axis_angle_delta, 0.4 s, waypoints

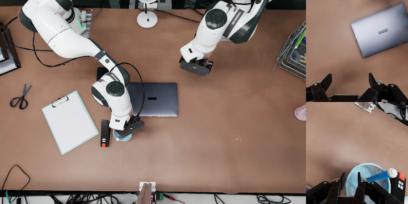R 700 -95 76, 31 6 -95, 48 -87 10, 34. L 419 225 224, 0 0 -100, -36 -93 0, 88. Camera 858 28 1039, -31 0 -95, -1 100 0

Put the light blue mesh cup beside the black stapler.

right position: -0.5 0.1 0.3; rotation: 0.00 0.97 0.25 0.6; gripper: 3.4
left position: 0.0 0.0 0.0; rotation: 0.67 0.72 -0.16 0.1; gripper: 8.9
